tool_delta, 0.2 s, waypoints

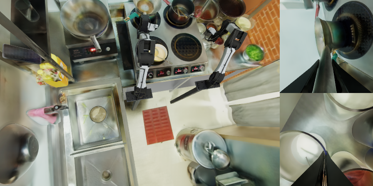R 814 1122 843, -21 97 14, 65 3 76, 3. L 124 880 822, 10 33 94, -15 94 -31, 31. Camera 1382, 10 97 23, 100 -10 0

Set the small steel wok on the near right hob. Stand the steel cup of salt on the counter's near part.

R506499481500500499497 L495459480505499497469
